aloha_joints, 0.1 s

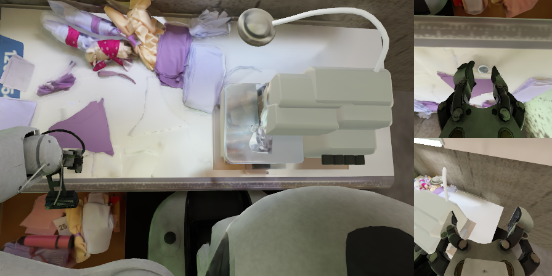R joints -96 -70 148 -119 -13 -48 73, 354 -441 337, 88 39 -27, 40 -92 -1, 121. L joints -29 -24 86 -101 157 -9 19, 223 472 15, 0 0 -100, 2 100 0, 34. Camera 159 190 859, 13 -12 -98, -6 -99 11
[-0.510, -0.413, 1.504, -1.756, 2.747, -0.162, 0.333, 0.28, -1.673, -1.214, 2.590, -2.069, -0.220, -0.831, 1.277, 1.00]

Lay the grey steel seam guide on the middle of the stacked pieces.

[-0.493, -0.417, 1.492, -1.750, 2.742, -0.160, 0.327, 0.28, -1.673, -1.214, 2.590, -2.069, -0.220, -0.831, 1.277, 1.00]
